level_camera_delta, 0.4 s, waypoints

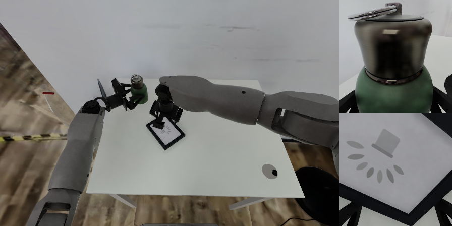R -14 666 430, -1 100 1, -94 -1 34, 89. L -143 582 524, 84 6 55, 55 0 -84, 75. Camera 681, 0 82 57, 100 0 0

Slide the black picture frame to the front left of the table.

R495499423500519500500 L553505507500474500459
